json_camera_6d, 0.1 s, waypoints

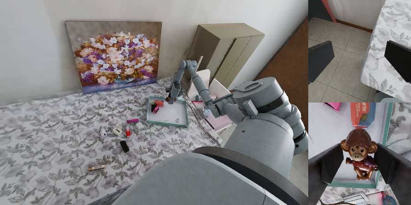R 121 -19 1106, -18 69 70, 3 -71 71, 54. L -715 464 462, -61 8 79, 68 -47 57, 88. Base. Head -48 52. Camera 862, 15 -66 -74
{"right": {"position": [0.121, -0.019, 1.106], "rotation": [-0.984, -0.148, -0.104, 0.031, -0.707, 0.706], "gripper": 0.054}, "left": {"position": [-0.715, 0.464, 0.462], "rotation": [-0.420, -0.878, -0.231, 0.675, -0.472, 0.567], "gripper": 0.088}, "base": [0.000, 0.000, 0.000], "head": [-0.837, 0.906]}

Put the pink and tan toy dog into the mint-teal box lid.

{"right": {"position": [0.125, -0.012, 1.117], "rotation": [-0.984, -0.145, -0.103, 0.029, -0.701, 0.713], "gripper": 0.048}, "left": {"position": [-0.715, 0.464, 0.462], "rotation": [-0.416, -0.881, -0.227, 0.680, -0.467, 0.565], "gripper": 0.088}, "base": [0.000, 0.000, -0.001], "head": [-0.836, 0.906]}
